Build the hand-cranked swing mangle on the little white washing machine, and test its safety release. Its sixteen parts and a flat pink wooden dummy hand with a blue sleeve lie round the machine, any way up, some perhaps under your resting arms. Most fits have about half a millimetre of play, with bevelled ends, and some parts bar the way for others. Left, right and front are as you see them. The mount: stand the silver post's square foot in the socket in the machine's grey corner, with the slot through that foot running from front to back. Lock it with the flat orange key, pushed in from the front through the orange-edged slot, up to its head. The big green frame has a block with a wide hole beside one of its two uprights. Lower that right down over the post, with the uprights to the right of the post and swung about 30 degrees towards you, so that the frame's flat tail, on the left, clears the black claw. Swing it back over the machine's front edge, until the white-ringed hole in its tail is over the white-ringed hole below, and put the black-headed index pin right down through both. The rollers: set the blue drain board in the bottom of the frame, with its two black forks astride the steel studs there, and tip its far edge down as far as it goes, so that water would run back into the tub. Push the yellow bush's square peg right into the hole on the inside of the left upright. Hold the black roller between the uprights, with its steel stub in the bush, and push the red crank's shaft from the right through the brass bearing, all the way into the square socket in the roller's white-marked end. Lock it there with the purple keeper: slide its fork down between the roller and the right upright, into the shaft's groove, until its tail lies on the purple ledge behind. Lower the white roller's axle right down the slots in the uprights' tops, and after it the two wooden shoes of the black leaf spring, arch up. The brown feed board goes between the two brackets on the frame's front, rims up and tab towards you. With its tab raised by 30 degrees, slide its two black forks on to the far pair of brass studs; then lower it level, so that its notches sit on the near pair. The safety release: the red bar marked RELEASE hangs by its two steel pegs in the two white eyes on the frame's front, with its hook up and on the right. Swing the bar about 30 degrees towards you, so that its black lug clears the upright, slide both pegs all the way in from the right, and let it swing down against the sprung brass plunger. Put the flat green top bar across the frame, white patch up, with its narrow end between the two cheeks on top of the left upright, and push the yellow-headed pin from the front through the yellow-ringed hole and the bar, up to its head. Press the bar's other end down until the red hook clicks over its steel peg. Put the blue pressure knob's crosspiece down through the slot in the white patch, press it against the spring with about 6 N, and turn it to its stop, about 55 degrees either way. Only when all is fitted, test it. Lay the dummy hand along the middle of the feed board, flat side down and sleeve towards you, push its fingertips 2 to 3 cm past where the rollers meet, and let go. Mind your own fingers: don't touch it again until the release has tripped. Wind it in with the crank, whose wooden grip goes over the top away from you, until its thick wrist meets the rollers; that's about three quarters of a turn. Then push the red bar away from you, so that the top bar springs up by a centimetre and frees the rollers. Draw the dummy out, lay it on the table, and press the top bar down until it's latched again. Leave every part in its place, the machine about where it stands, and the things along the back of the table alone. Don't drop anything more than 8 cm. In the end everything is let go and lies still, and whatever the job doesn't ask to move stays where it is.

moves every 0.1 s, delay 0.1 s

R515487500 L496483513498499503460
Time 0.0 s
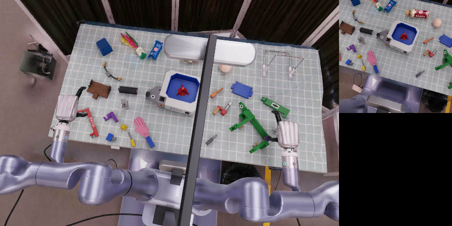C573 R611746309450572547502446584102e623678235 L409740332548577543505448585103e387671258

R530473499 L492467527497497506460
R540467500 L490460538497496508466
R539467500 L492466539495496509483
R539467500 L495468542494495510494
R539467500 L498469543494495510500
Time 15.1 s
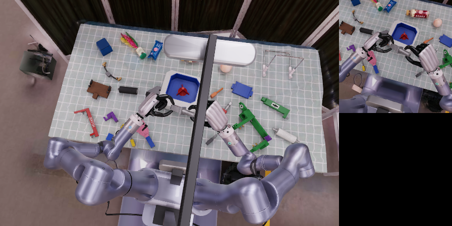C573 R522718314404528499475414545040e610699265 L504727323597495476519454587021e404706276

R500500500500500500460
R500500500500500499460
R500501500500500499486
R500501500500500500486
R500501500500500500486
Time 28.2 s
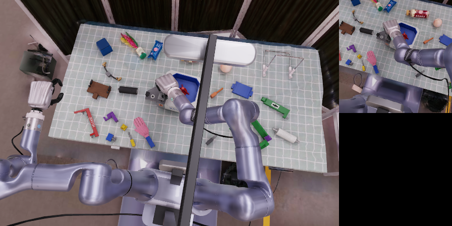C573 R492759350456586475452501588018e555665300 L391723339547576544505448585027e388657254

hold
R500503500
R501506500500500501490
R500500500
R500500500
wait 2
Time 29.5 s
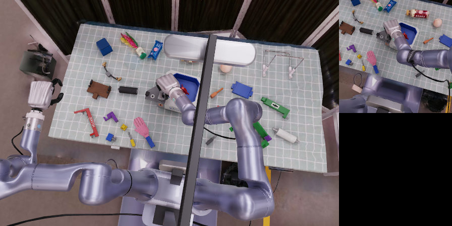C573 R492758350454585476451498587018e558666300 L391723339547576544505448585027e388657254

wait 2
R500503499
R500506499
R500507499
R500508499
R499508499
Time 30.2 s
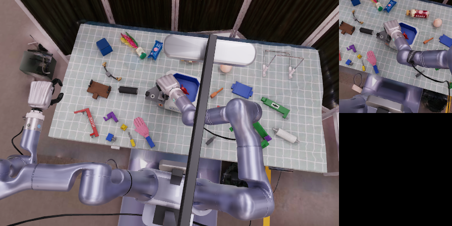C573 R492760350454585476452498587018e558667300 L391723339547576544505448585027e388657254

R499507499
R500507499
R500508499
R500507499
R500507500
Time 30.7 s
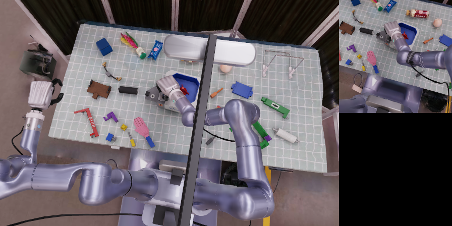C573 R492763350454585476452498587018e558670301 L391723339547576544505448585027e388657254

R500508500
R500507499
R500500500
R500500500
hold
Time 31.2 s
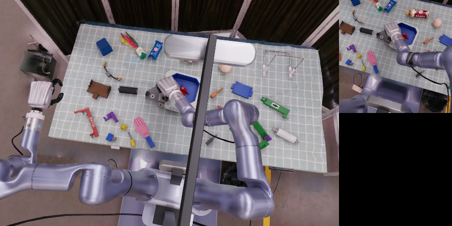C573 R492765350454585476452498587018e557672301 L391723339547576544505448585027e388657254

hold
hold
R500501500500500500516
R500500500500500500516
R500500500500500500512
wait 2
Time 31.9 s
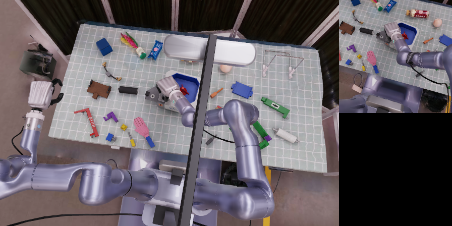C573 R492765350454585476452499587023e558671301 L391723339547576544505448585027e388657254

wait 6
R505491503
R509482505
R521478507502500499509
R529481505502499497509
R525488504502500497506
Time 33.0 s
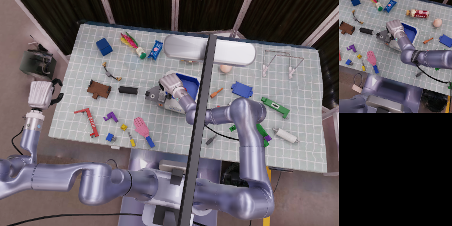C573 R498759351455586476451498587027e562666300 L391723339547576544505448585027e388657254

R526494503503499497500
R532500500504498495500
R537501501504499494500
R524500501503499497500
R520500501502500497500
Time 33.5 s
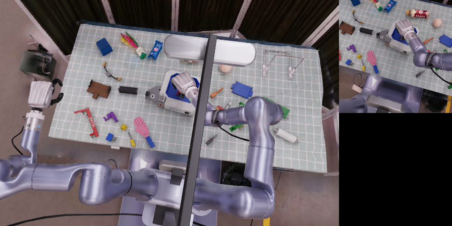C573 R512757352461590480449497586029e571662299 L391723339547576544505448585027e388657254

R520502501502500497500
R519501501503499497500
R516501501502499497500
R512501501502499497500
R510501501
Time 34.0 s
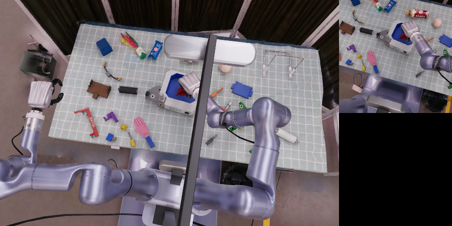C573 R520757352466592483447497585029e576662298 L391723339547576544505448585027e388657254

R509501500
R509500500501500499500
R508500500501500498500
R507500500
R506500501
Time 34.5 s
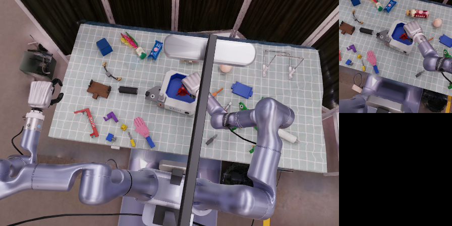C573 R524758352468593484447496585029e579662297 L391723339547576544505448585027e388657254

R503500501
hold
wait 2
R515501503505498494500
R529501506509496488500
R535508507510496486500
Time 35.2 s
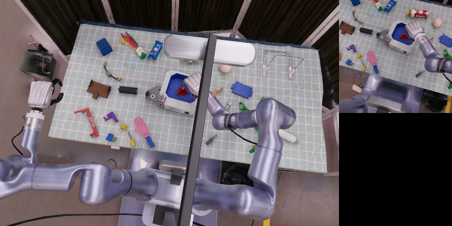C573 R531758354477597489444496583029e580663297 L391723339547576544505448585027e388657254

R533514507510496487500
R523514503507498491500
R521515503506498492500
R525518505508496490500
R524517503506497491500
